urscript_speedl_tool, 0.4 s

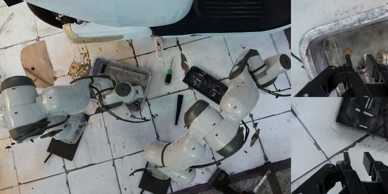R 505 1203 283, -18 98 3, -94 -18 28, 30. L -130 1273 166, -1 100 -1, -85 0 53, 33. Camera 1338, -3 99 14, 100 3 0

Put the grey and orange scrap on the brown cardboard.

speedl(in_tool([0.000, 0.000, 0.000, 0.00, 0.00, 0.00]), a=5) # right
rq_move(166) # right
speedl(in_tool([0.001, 0.001, 0.000, 0.00, 0.00, 0.01]), a=5) # left
rq_move(161) # left
